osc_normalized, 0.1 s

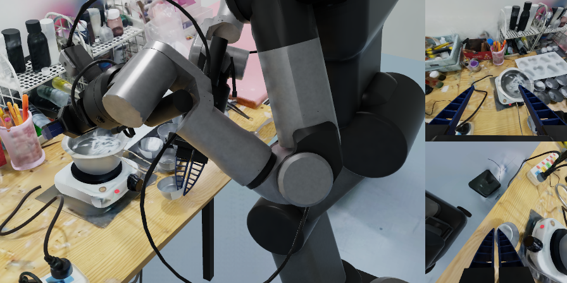R 184 194 36, -6 63 -77, 83 46 31, 6. L 334 321 228, 78 -20 -60, -25 -97 -1, 102. Camera -274 895 746, 39 -72 -58, -88 -48 0

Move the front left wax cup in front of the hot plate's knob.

[0.000, 0.006, -0.002, 0.000, 0.000, 0.000, 1.00, 0.000, 0.000, 0.000, 0.000, 0.000, 0.000, -1.00]
